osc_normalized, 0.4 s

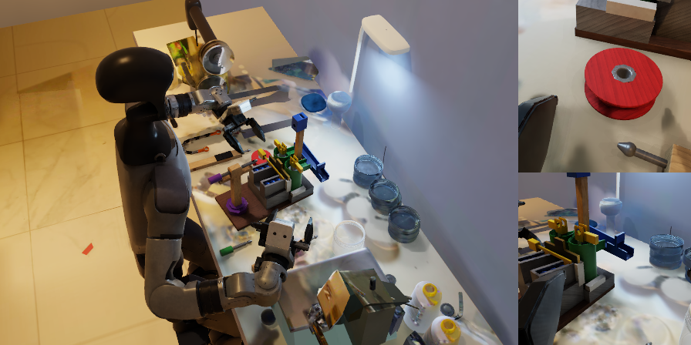R 236 -196 174, 62 79 -2, 79 -62 0, 69. L 270 168 34, 32 -86 -39, -92 -39 10, 75. Camera -43 -771 1028, 22 63 -75, 94 -33 0

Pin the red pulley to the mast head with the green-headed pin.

[0.000, 0.000, 0.000, 0.000, 0.000, 0.000, -0.73, -0.018, 0.018, -0.044, 0.062, -0.074, -0.044, -0.87]
